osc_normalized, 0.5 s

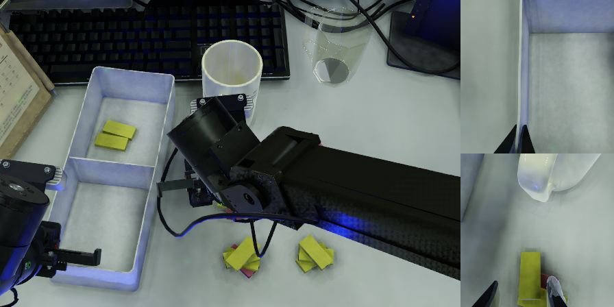R 349 -27 62, 53 9 -84, 16 -99 -1, 34. L 260 189 60, 56 -8 -83, -14 -99 0, 2. Camera -5 -5 711, 51 -4 -86, -1 -100 4

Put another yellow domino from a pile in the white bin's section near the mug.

[0.013, 0.011, -0.120, -0.002, 0.000, 0.016, 0.21, 0.000, 0.000, 0.000, 0.000, 0.000, 0.000, 0.99]
